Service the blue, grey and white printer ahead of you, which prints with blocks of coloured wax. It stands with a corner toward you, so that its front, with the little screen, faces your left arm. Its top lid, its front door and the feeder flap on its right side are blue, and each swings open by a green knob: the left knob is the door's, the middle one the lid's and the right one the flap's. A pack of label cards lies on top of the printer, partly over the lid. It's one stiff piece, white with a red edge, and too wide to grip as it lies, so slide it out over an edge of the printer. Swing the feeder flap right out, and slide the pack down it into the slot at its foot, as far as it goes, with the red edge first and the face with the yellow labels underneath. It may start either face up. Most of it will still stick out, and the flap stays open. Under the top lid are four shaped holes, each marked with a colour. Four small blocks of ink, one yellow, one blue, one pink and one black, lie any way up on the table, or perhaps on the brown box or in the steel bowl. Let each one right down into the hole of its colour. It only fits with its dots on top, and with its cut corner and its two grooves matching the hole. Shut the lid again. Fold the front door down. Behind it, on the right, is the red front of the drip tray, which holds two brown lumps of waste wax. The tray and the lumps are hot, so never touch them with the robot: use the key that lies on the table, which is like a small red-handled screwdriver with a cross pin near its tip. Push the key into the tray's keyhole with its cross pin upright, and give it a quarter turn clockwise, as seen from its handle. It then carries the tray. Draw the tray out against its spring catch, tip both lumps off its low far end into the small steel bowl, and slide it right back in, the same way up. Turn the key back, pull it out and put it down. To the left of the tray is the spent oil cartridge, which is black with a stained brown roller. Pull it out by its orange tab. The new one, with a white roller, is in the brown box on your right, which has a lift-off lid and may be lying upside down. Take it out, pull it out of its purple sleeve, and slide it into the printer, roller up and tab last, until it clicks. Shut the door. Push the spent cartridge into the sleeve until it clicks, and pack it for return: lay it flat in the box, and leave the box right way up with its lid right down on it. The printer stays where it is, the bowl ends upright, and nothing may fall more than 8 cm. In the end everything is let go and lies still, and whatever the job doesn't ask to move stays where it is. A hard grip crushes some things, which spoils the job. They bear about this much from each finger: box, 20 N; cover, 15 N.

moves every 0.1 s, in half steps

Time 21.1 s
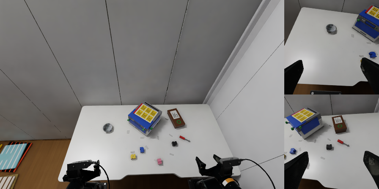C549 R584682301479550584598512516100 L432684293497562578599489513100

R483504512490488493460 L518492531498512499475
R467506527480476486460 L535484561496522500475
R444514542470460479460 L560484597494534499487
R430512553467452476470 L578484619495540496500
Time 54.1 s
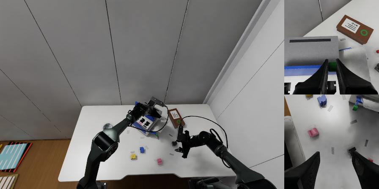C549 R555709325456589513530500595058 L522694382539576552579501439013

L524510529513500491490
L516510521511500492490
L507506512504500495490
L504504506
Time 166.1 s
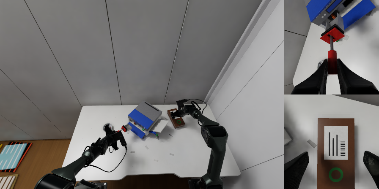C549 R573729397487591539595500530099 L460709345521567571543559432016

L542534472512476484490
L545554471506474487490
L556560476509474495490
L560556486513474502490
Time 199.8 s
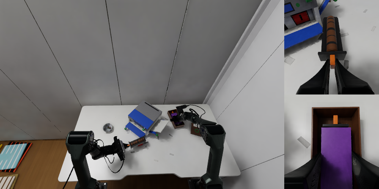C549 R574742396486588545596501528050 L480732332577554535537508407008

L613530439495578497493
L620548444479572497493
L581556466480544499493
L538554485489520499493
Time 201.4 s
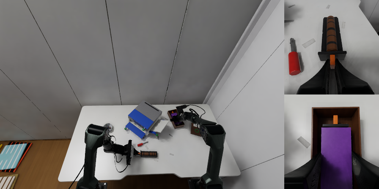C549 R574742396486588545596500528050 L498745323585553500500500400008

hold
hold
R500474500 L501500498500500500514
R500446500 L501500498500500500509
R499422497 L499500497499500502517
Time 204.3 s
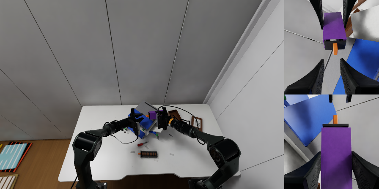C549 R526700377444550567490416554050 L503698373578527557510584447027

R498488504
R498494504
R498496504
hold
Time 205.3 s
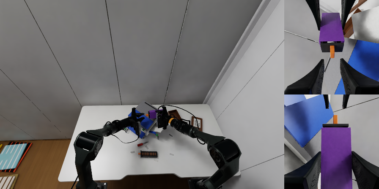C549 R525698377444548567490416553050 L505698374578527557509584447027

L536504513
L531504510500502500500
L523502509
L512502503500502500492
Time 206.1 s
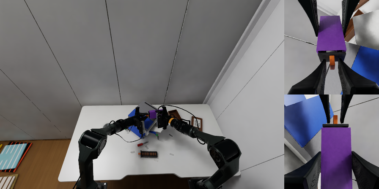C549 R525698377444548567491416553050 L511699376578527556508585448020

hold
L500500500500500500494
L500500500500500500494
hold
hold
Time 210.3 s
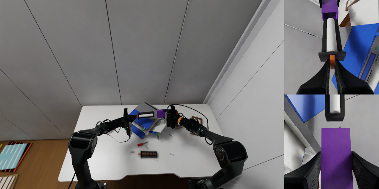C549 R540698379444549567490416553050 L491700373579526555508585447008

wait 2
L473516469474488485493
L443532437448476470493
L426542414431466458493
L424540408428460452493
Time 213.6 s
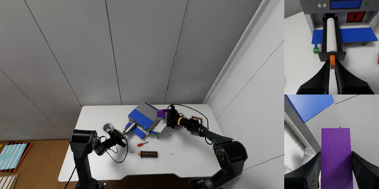C549 R540698379444549567490416553050 L468733355551554567579501439008

L506502512
L503500508
hold
hold
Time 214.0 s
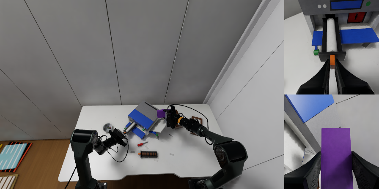C549 R540698379444549567490416553050 L468734356551554567579502438008

hold
L504500502
L506500505499496497493
L507500508
L508500511
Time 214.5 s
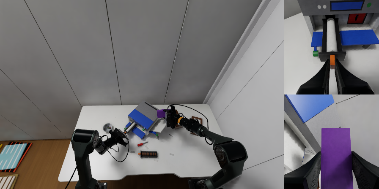C549 R540698379444549567490416553050 L469734357551554567580501439008

L508500511
L507500508
L508500511
L510500511
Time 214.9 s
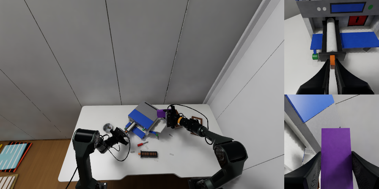C549 R540698379444549567490416553050 L471734359550554568580501440008

L508500511
L508500511
L507500512
L507500512
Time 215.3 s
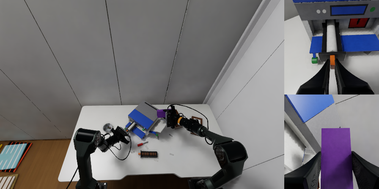C549 R540698379444549567490416553050 L472734361550554568580501440008

L507500512
L509500513
L508500511
L508498511
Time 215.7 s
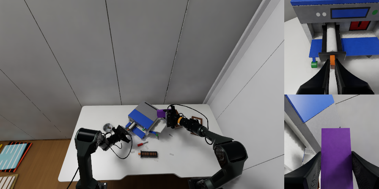C549 R540698379444549567490416553050 L474734363550554567580501440008

L508500511
L508500511
L507500512
L509500513
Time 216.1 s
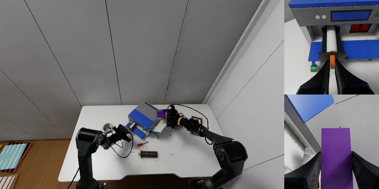C549 R540698379444549567490416553050 L475734365550554568580501440008

L507500512
L507500512
L509500513
L508500511
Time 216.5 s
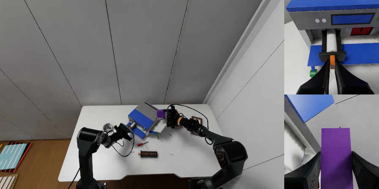C549 R540698379444549567490416553050 L477734367550554567580501440008

L508500511
L509500513
L508500511
L508500511
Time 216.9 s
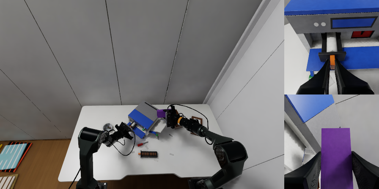C549 R540698379444549567490416553050 L478734368550554567580501440008

L507500512
L509500513
L510500516
L510500516
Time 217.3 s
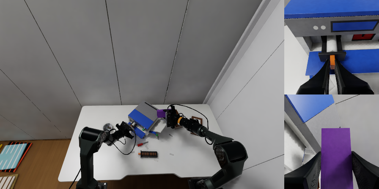C549 R540698379444549567490416553050 L480734370550554567580501439008

L509500513
L509500513
L510500516
L509500513
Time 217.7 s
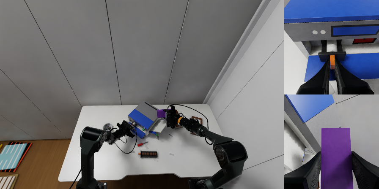C549 R540698379444549567490416553050 L481734372550554567580501440008

L511500514
L510500516
L509500513
L509498513
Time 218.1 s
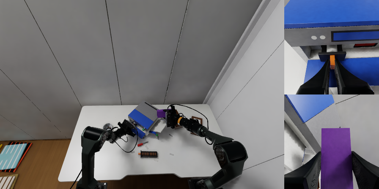C549 R540698379444549567490416553050 L483734374550554567580501440008

L510498516
L509500513
L509500513
L510500516
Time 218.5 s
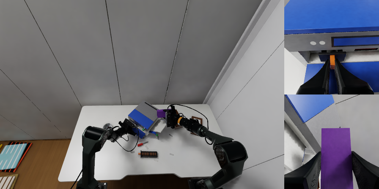C549 R540698379444549567490416553050 L484734376550554567580501440008

L509500513
L509498513
L508498515
L512500517
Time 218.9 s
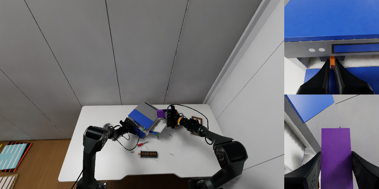C549 R540698379444549567490416553050 L486734378550554567580501440008

L512500517
L507500512
L504498506
hold
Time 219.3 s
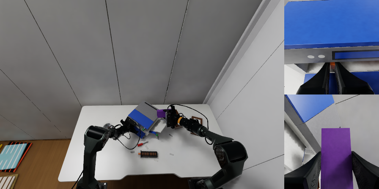C549 R540698379444549567490416553050 L487734379550554567580501440008

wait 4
L500500500
hold
hold
hold
L500500500500500500514
L500500500500500500509
L500500500500500500514
L501500498500500500508
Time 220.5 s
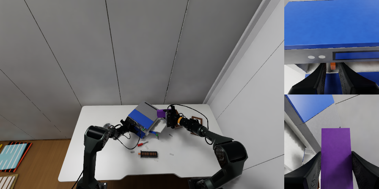C549 R540698379444549567490416553050 L487734380550554568580501440022

L484484479500500500505
L469470458
L457464446498496519511
L451466445496490536510
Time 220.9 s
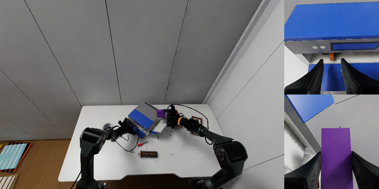C549 R540698379444549567490416553050 L483729374546557568581504441032

L427490458489486555505
L405514466482484565500
L401538475472490558500
L410548479463498549500
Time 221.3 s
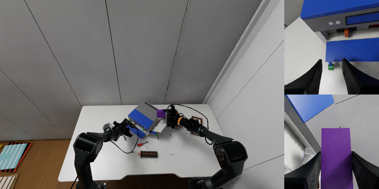C549 R540698379444549567490416553050 L470731369521574564580525445034

L441544485461504526500
L464542487459508511500
L488536488462506491500
L503530488467502476500
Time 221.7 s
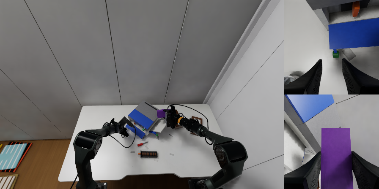C549 R540698379444549567490416553050 L465736369518586547577517439034

L513516495476500471500
L517508501485498471500
L509504500491500482500
L504504497495502493500
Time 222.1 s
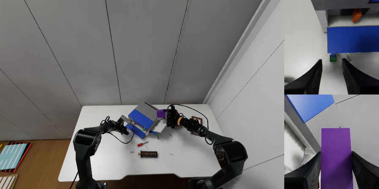C549 R540698379444549567490416553050 L467737370528586542580503440034

L500504496
L499506493
L497506492
L497506492
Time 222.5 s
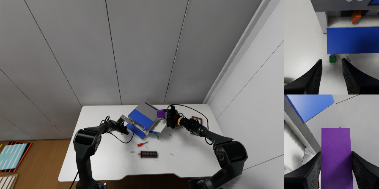C549 R540698379444549567490416553050 L467737370529586541580502440034

L497506492
L498504495
L497504496
L497502496
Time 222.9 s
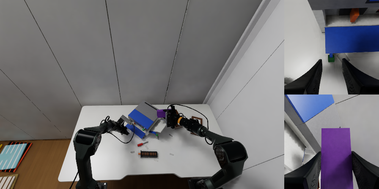C549 R540698379444549567490416553050 L467738370529587540579501439034

hold
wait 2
L503512504
L505522507
L507530512
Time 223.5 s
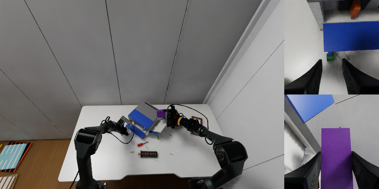C549 R540698379444549567490416553050 L467741369530588538579500438034

L510528520502498496500
L509520522
L508512521505496498500
L503504517504496500491
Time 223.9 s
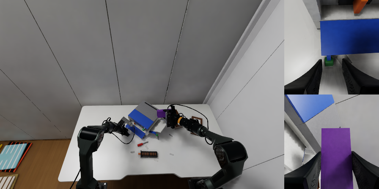C549 R540698379444549567490416553050 L468745370531587538579499438032

L501498516504496500491
L502496514504496500495
L504494511
L504494511
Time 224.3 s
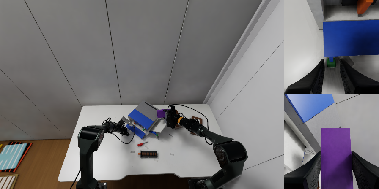C549 R540698379444549567490416553050 L468745371530587539579500439026

L504496511
L503496508502498501494
L502496505502498501494
hold
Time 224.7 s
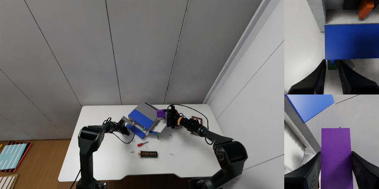C549 R540698379444549567490416553050 L468745372530587540580501440021

hold
hold
hold
L500500500500502500486
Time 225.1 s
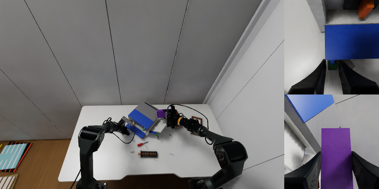C549 R540698379444549567490416553050 L468745372529587540580501440017

L500500500500502500486
L500500500500502500494
L500500500500502500494
L500500500500502500494
L499488497501500498490
L498474495504500497490
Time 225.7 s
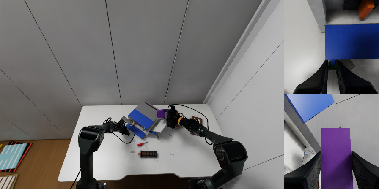C549 R540698379444549567490416553050 L468744372529587541580501440013

L498460495505500494490
L499448497508502493490
L505442504509500491490
L509440509509500491490
